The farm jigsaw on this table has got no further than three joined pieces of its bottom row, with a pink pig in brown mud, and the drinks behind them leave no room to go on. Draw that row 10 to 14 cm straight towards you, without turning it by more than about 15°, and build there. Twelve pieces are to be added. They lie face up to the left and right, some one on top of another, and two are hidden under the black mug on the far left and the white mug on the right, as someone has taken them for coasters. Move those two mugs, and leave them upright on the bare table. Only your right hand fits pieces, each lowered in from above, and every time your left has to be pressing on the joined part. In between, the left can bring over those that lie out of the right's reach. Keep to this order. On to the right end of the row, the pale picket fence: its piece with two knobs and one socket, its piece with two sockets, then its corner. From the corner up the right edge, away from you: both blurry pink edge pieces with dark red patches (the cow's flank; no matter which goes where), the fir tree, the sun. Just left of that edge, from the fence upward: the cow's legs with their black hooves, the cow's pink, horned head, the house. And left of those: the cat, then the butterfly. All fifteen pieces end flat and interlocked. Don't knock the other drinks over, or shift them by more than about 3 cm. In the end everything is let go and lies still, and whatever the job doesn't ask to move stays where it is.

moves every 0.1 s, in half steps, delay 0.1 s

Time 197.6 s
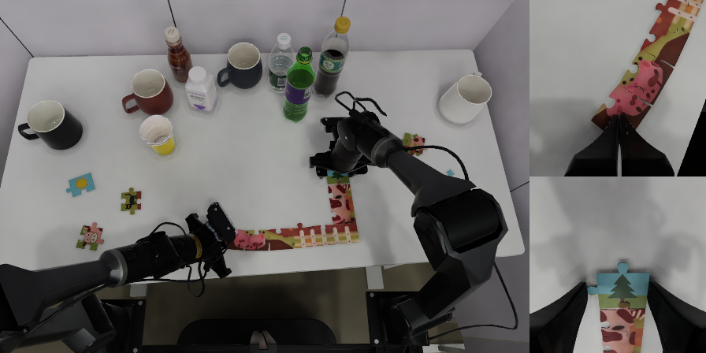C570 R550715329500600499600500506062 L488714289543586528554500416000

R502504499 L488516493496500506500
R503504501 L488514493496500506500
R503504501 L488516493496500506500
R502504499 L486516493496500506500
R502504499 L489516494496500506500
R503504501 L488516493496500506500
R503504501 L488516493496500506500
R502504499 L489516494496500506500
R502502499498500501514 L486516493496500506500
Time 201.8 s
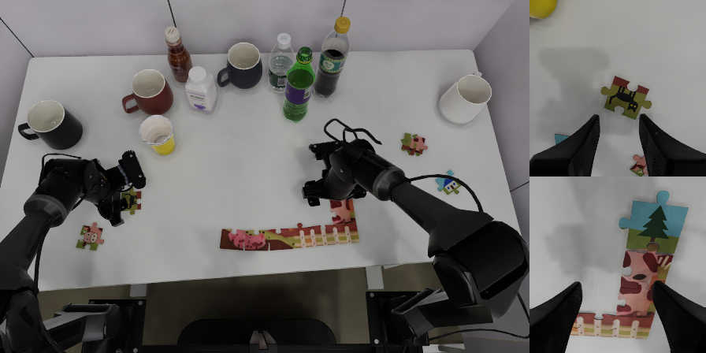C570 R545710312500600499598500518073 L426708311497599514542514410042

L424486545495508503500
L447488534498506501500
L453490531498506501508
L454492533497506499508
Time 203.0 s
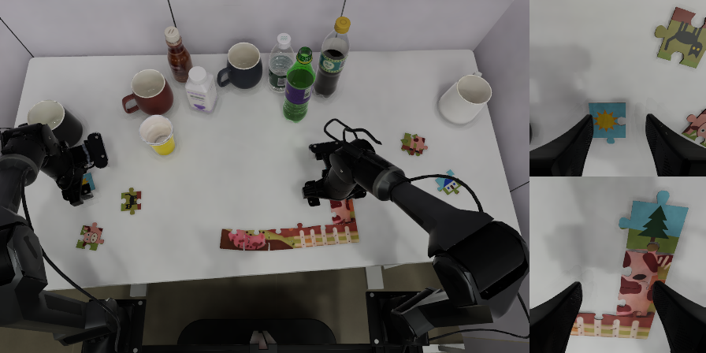C570 R545710312500600499598500518073 L405711319497600501537503407055

L485498520504502500500
L484498523
L486494522506502499500
L490490520507502501500
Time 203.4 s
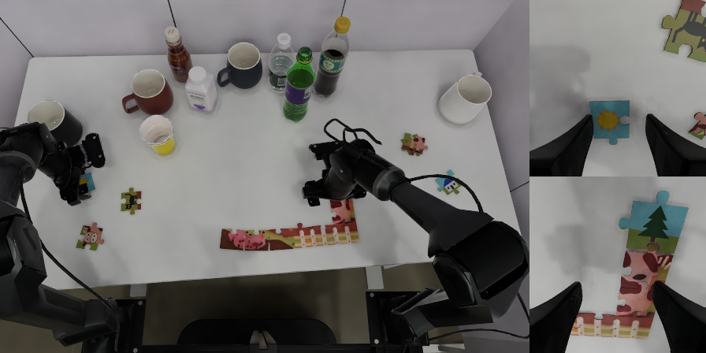C570 R545710312500600499598500518073 L403712319498600500536501407055

L493488519507502501500
L496488520507500501500
L495486518507500501500
L497486517507500501500
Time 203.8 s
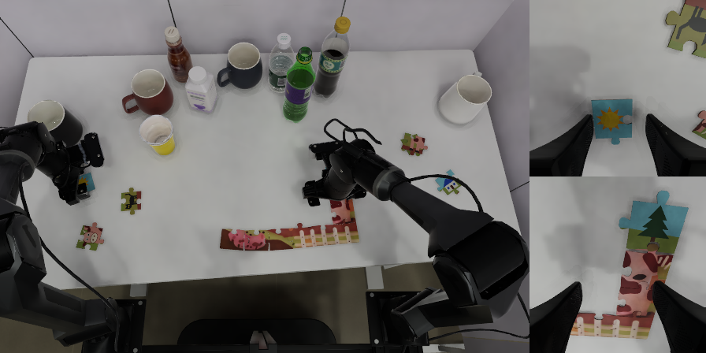C570 R545710312500600499598500518073 L403712320497600500536501407055

L497490512507500501500
L500492509
L499494507
L500494504
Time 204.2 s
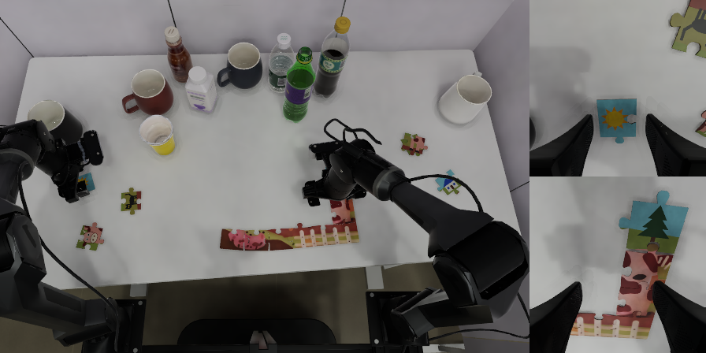C570 R545710312500600499598500518073 L403712321498600501536502407055

L499494503
L499496503
hold
hold
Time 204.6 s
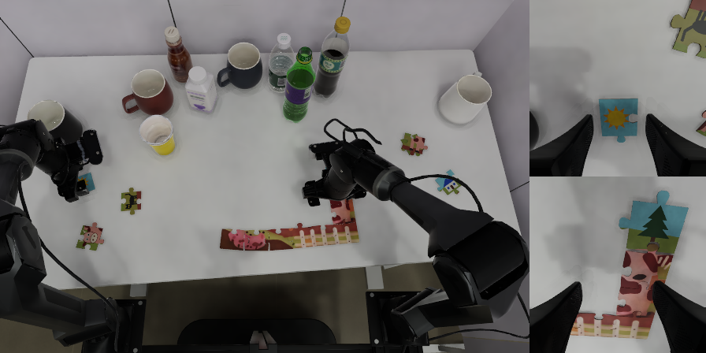C570 R545710312500600499598500518073 L403711322497600502536503407055

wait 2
L497508499
L495514498497498499500
L492518497
L494522496
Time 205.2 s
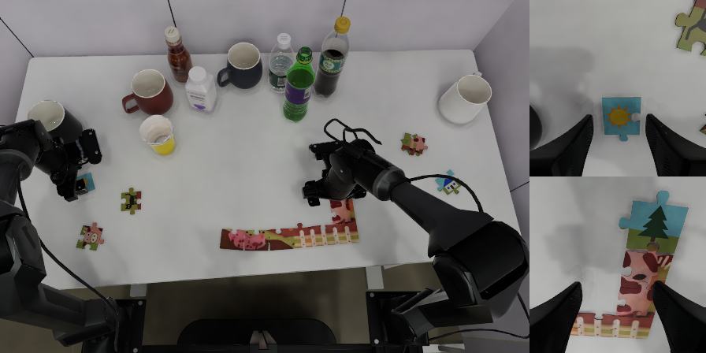C570 R545710312500600499598500518073 L402711322497600504537505407055

L497526495
L499530494
L503528492
L503524492495498498500
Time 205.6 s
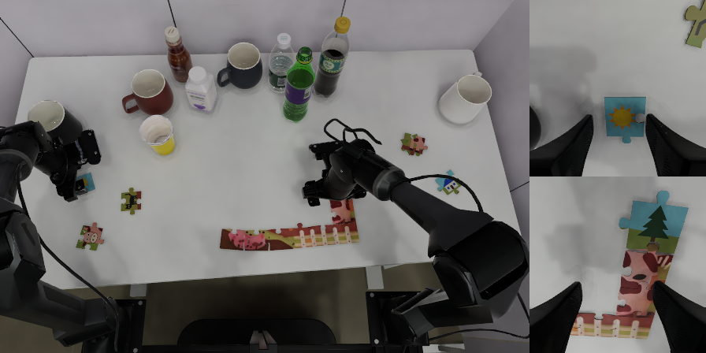C570 R545710312500600499598500518073 L401713323497600504537505407055

L503518492495498498500
L505516491495498498500
L504514489495500498500
L504514489495500498500
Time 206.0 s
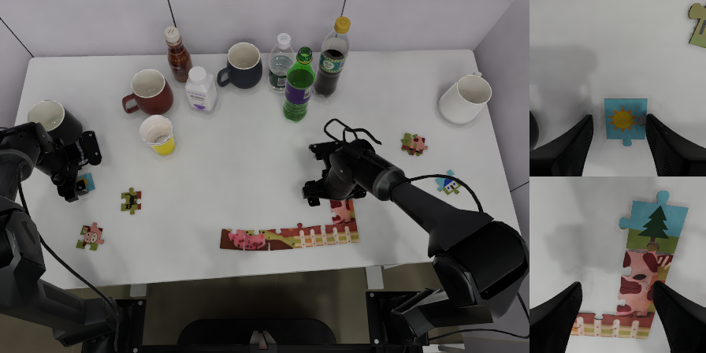C570 R545710312500600499598500518073 L401714323497600504537505407055

L503512492
L503508496
hold
hold
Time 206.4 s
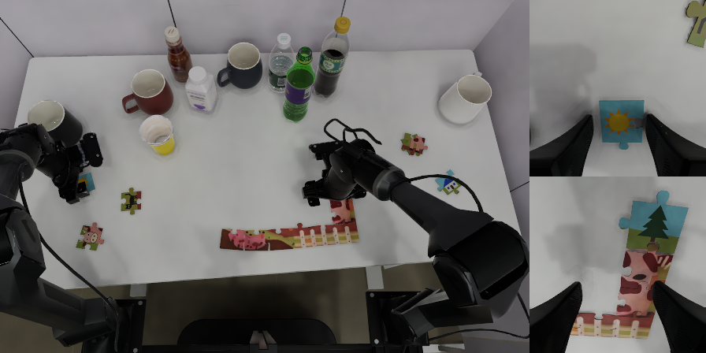C570 R545710312500600499598500518073 L401715322497600503537504407055

L499504498497498499482
L499504498497498499482
L500488500497500499491
L500472500497500499493
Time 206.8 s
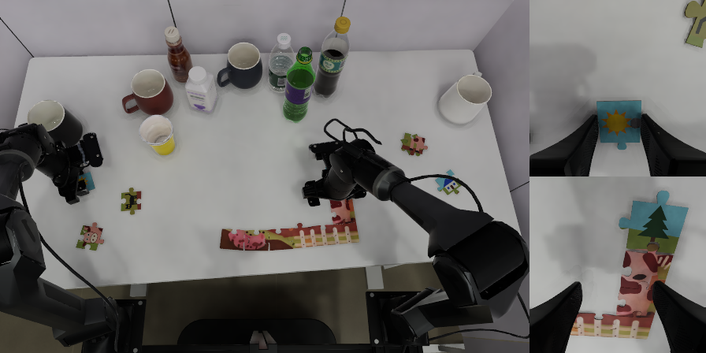C570 R545710312500600499598500518073 L401715322497600502537503407044

L514460496500500500493
L531452490500502500493
L554458488
L575468487500504500490
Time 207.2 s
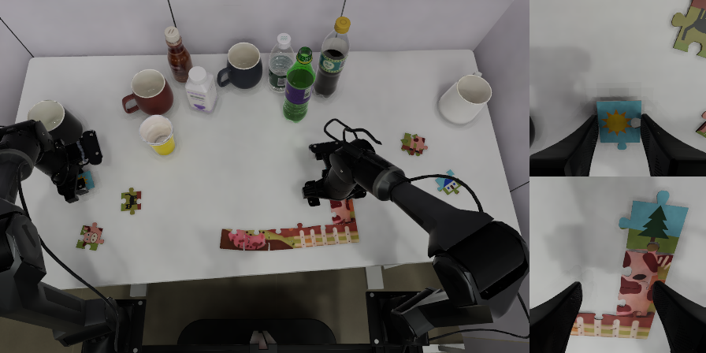C570 R545710312500600499598500518073 L405710321498600502537503407044

L570478485
L574484483500504500504
L578488483500506500500
L585490482501506502490
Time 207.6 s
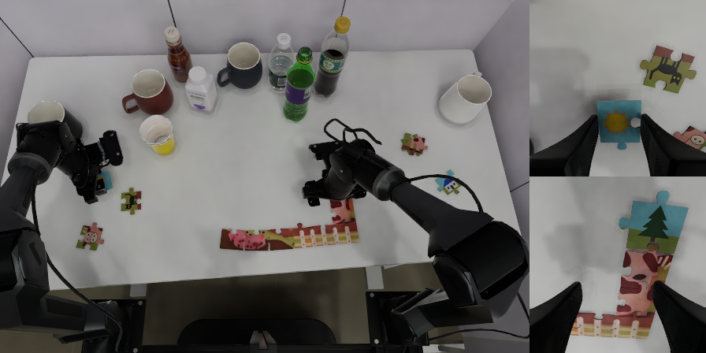C570 R545710312500600499598500518073 L418708319499600502534502406044

L560490487
L559490490501504502504
L566490491
L580490487503506501500
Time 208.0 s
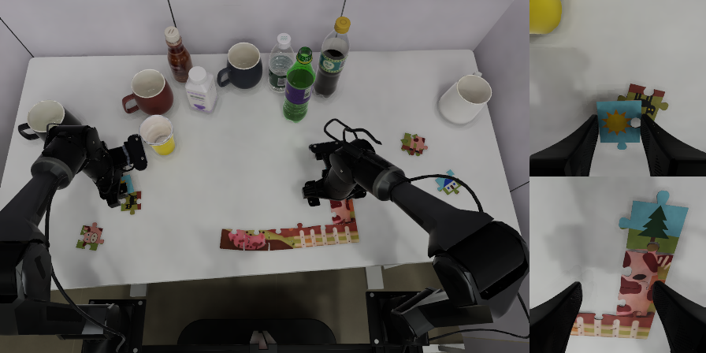C570 R545710312500600499598500518073 L430708317499600501532501405044

L560492487
L559492490503504501500
L567490493504504503490
L581490493504506503504
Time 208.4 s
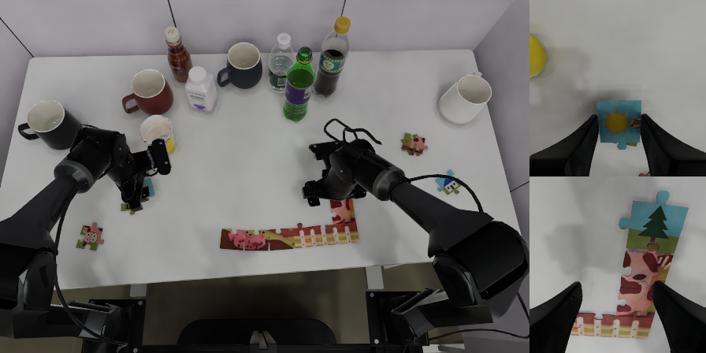C570 R545710312500600499598500518073 L440708315499600501529501404044

L560490496
L562492504503504501490
L568492508
L581492508501506502504
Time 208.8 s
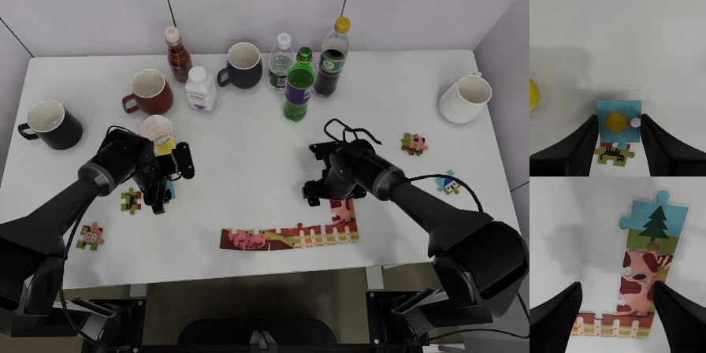C570 R545710312500600499598500518073 L453708315499600502527502404044

L560492505
L561492507
L568492508501504502500
L581492508503506501500
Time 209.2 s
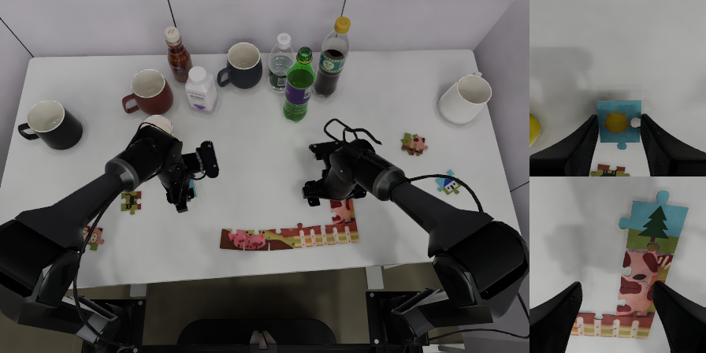C570 R545710312500600499598500518073 L465708316499600501524502403044

L562492506
L562492506501504502500
L569492510501506502500
L580492511501506502490
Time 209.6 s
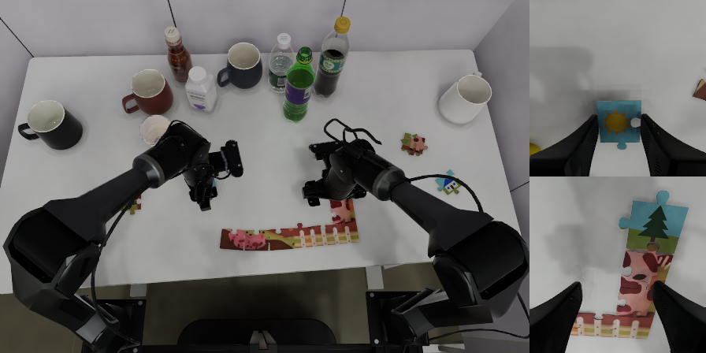C570 R545710312500600499598500518073 L477708317499600501522502402044

L561492507501504502504
L555500505502504504500
L552506507502504504490
L552508507
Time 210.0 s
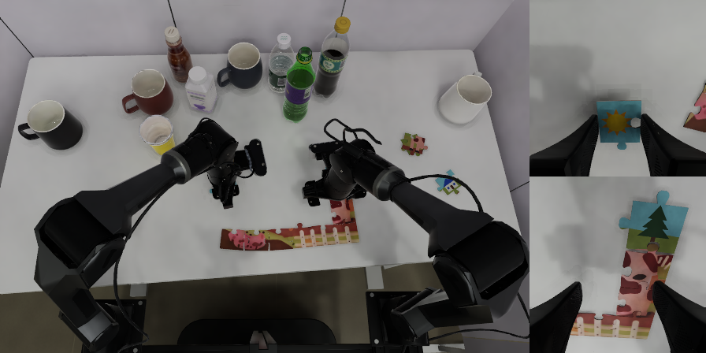C570 R545710312500600499598500518073 L487709318499600501519501402044

L545506507503504501504
L534502506
L525504506
L518506505
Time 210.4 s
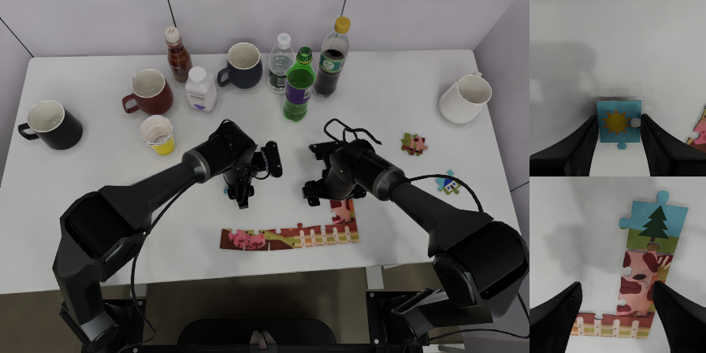C570 R545710312500600499598500518073 L494712318499600501518501402044

L513506505503502501490
L513506505503502501504
L514504507
L515504508504502498490
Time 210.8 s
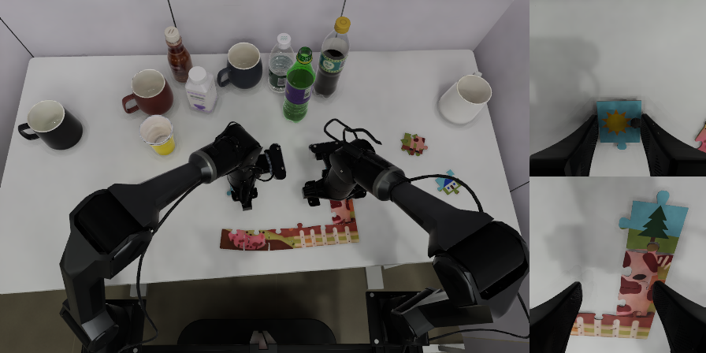C570 R545710312500600499598500518073 L495715318497600500518500402044

L513502509
L512502507504502498504
L510500507
L509500505
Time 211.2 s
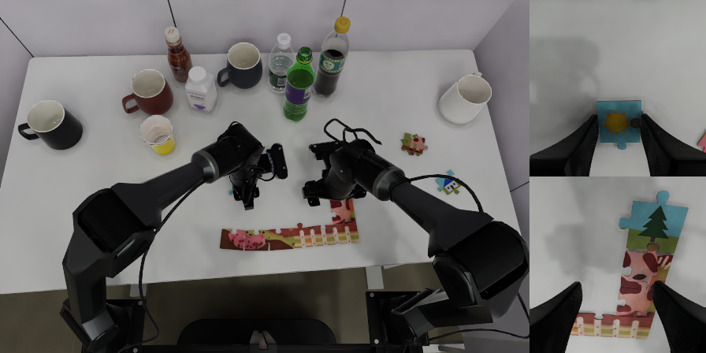C570 R545710312500600499598500518073 L496715319498600500518501402044

L508500503
L506500504
L508500503504502500490
L506500504
L505500502502502499504
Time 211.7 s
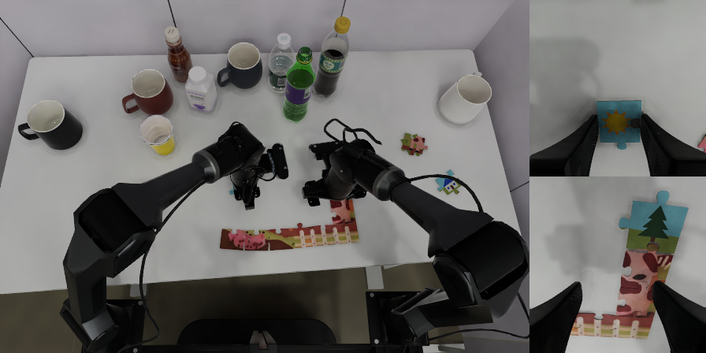C570 R545710312500600499598500518073 L497715319498600501517501401044

hold
hold
hold
R501500502 L500500500500500500514
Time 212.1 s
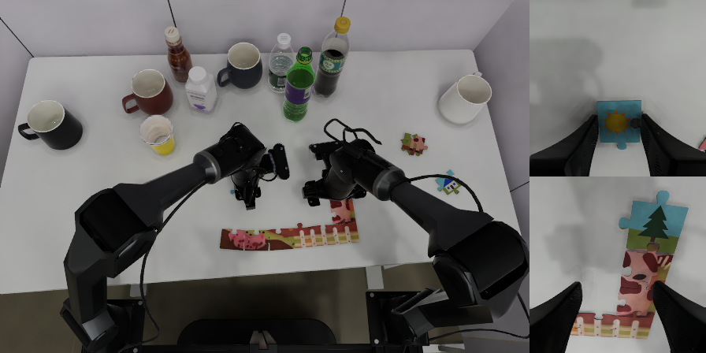C570 R545710312500600499598500518073 L497715319498600502517502401044

L500500500500500500513
L500486500500500500507
L497470499
L493460486503494496495
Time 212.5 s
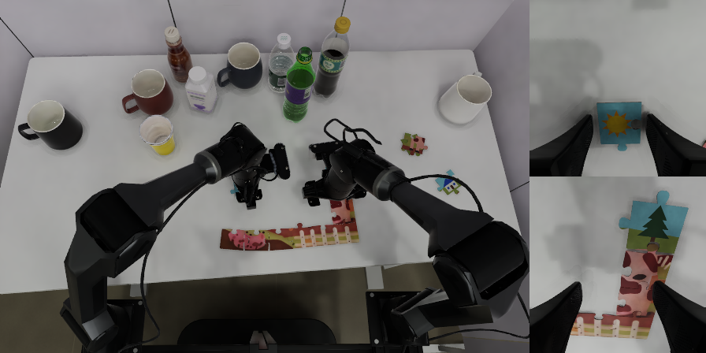C570 R545710312500600499598500518073 L498715320499600502517503401055

L489452472507490492495
L485456454511482486488
L483466446513478481490
L484478441515474475485
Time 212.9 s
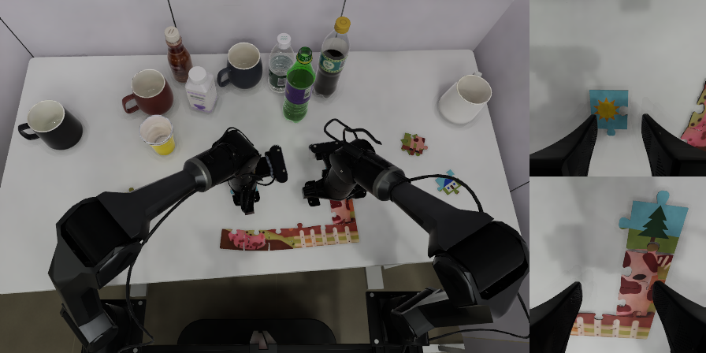C570 R545710312500600499598500518073 L496710313504600507523506403042

L483484440515472471489
R469492506 L485486445513476472484
R440486508501502502500 L487486453510478473489
R420484509 L489488459509480476495
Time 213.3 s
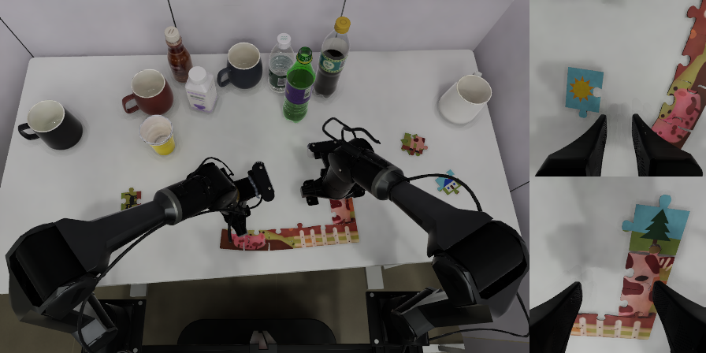C570 R542709313499600500598500519073 L494709305514598514535508407023

R442490503 L494488472507486481500
R441496501 L494490472505486482489
R433500503 L491492467504486480489
R418500505497500499500 L488496461504484476495
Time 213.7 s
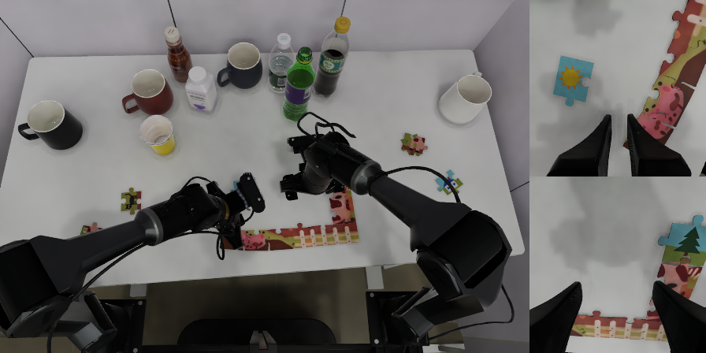C570 R529707315499600501598501518073 L492709299524595519544507410011

R439500502 L491494471502486481500
R439502502 L492500473502488481495
R431502504 L491508471502488481495
R418502505498500501500 L488514466501486479500
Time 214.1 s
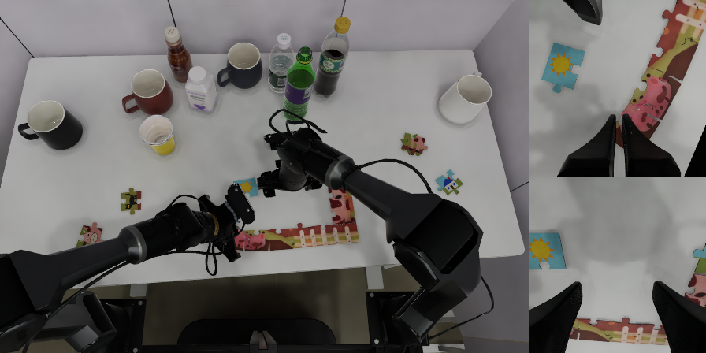C570 R519707317499600501598501519073 L491710294531593522549504413004

R441502501 L493508475500488482500
R441504501 L492506484502492486496
R436506501498502501500 L490506489502494490500
R434508500 L488508488501494493500
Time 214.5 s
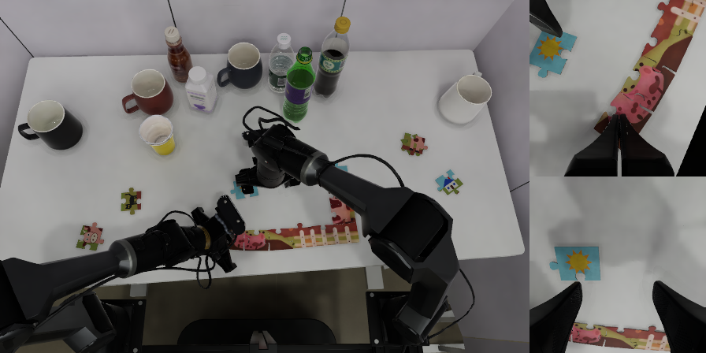C570 R508707318498600502598502519073 L490713290537590524553501415000

R443508500499502503500 L487506491501496493500
R465506496 L491500495
R474512497 L491502495
R476516496 L489504494
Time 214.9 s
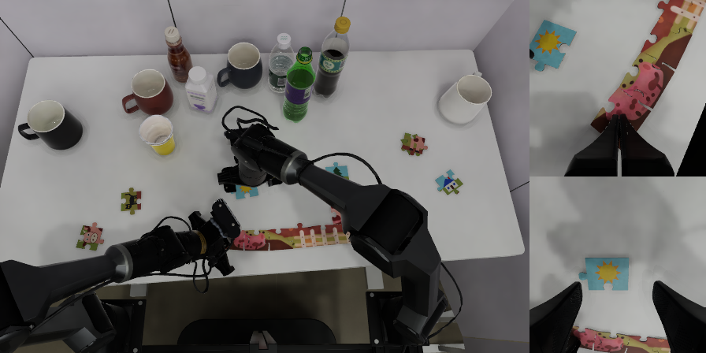C570 R499708320497600503598503519073 L489714289540588525555499416000

R476518496 L487506495
R478516495 L487506495
R480514494 L486506493
R486510493 L486506493
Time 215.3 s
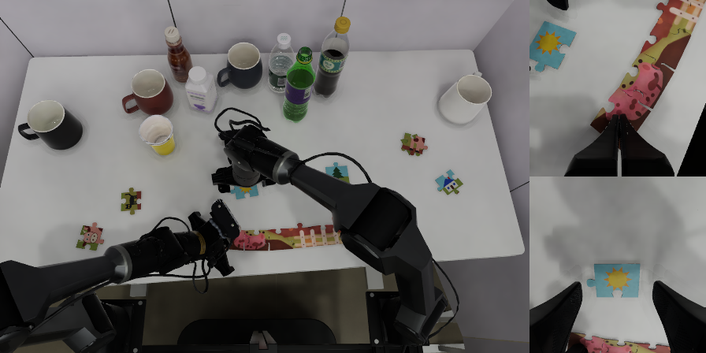C570 R497711320497600503598503519073 L489714289541588526555499416000

R492506493 L481510493
R495504494 L479514492
R495502494 L479516492
R497502493 L475520490498498505500
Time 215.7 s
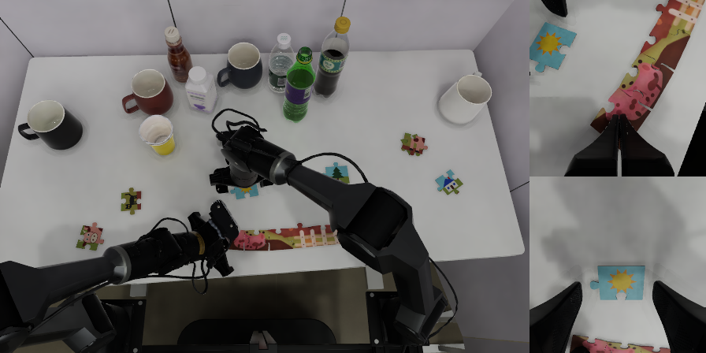C570 R496711320497600503598503519073 L489714289542587527554499416000

R497504493 L475520490497498508500
R497502493 L477518489495498509500
R498502496 L475518490495498509500
L475520490495500509500
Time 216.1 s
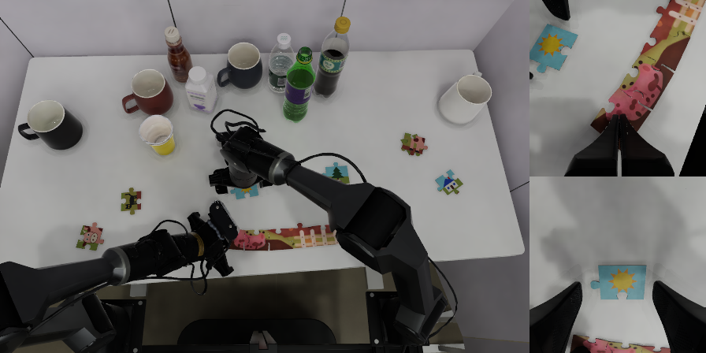C570 R495712319497600502598502518073 L489714289543586528555500416000

L475520490495498509500
L475518490495500509500
L475518490493498510500
L475520490493500510500
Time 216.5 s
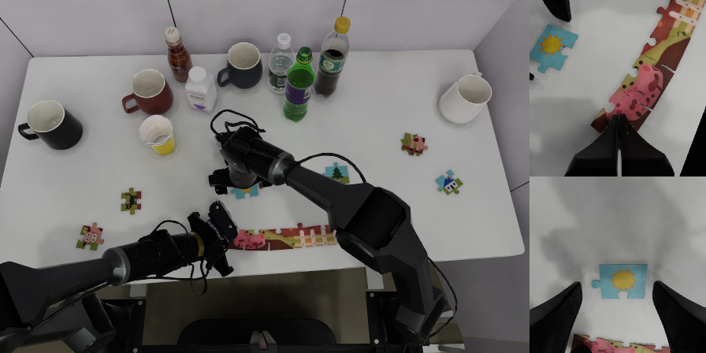C570 R495712319497600502598503518073 L489714289543586528555500416000

L476520487493500510500
L479516488494500507500
L480516490494498507500
L480516490494500507500
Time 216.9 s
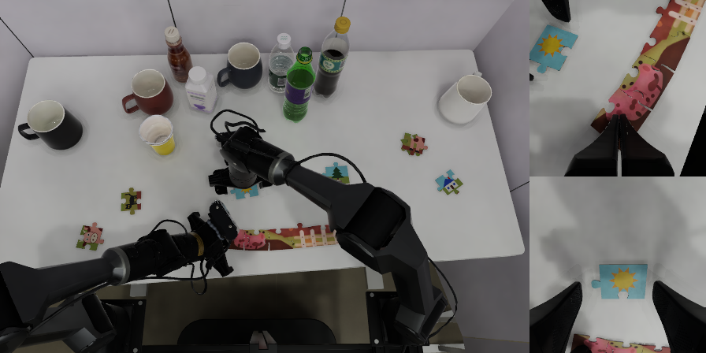C570 R495712319497600502598503518073 L489714289543586528555500416000

R500506500499498498500 L480514490494498507500
R502512499 L481514491495500509500
R502516499496498497500 L482514491494500507500
R502518499496498495500 L480516490494498507500
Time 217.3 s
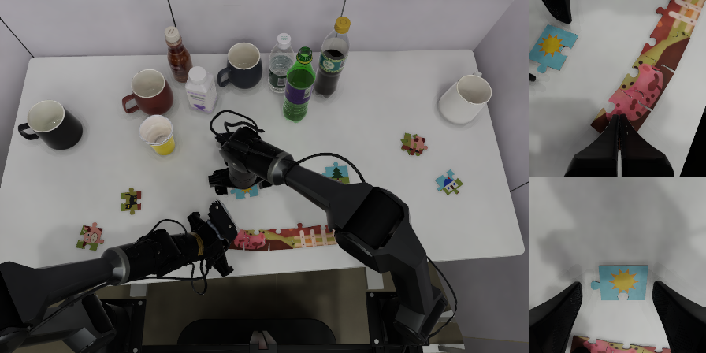C570 R495713319498600501598502518073 L489714289543586528555500416000

R502520499496498495500 L480516490495500509500
R502516499 L480516490495500509500
R502508499 L480516490494498507500
R502506499 L480516490494498507500
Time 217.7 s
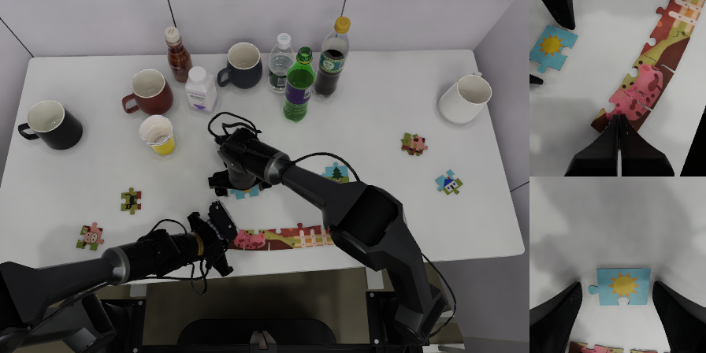C570 R495715319500600499598501518073 L489714289543586528555500416000

R502506499 L480516490494498507500
R503506501 L481514489495500509500
R503506501 L482514491495500509500
R502506499 L480516490494498507500
R500506500 L480516490494500507500
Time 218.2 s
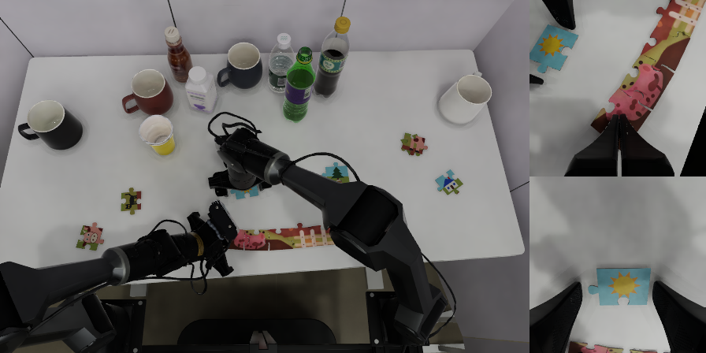C570 R495715319500600499598501519073 L489714289543586528555500416000

R503506501 L480516490495500509500
R502504499 L480516490495500509500
R502504499 L481516489494498507500
R502504499 L480516490494498507500
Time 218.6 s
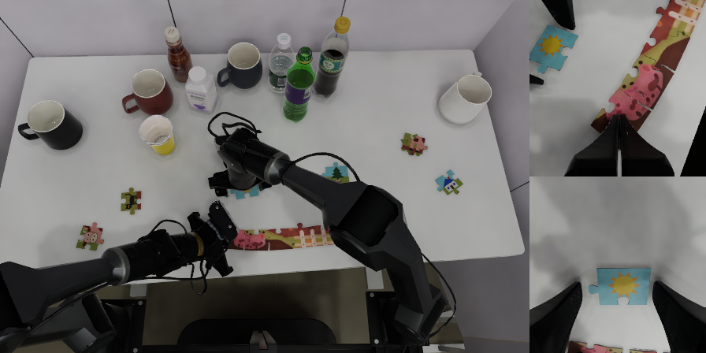C570 R495715319500600499598501519073 L489714289543586528555500416000

R502504499 L480516490494498507500
L481516489494498507500
L481514489494500507500
L482514491494498507500
L480516490495500509500
L480516490495500509500
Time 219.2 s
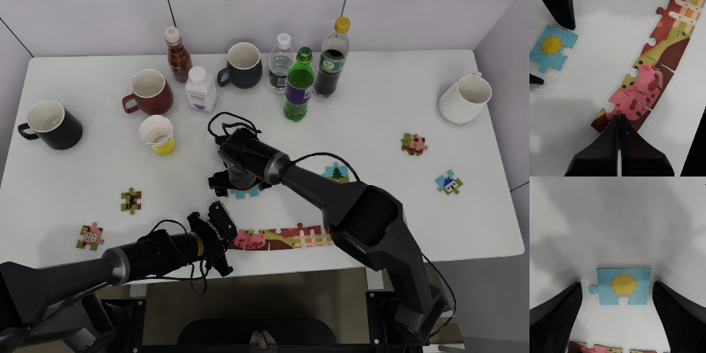C570 R495715319500600499598501519073 L489714289543586528555500416000

R502502499499500498482 L480516490494500507500
R502502499499500498482 L480516490494500507500
R502488499502500499491 L480516490495500509500
R500472500504500503494 L481516489495498509500
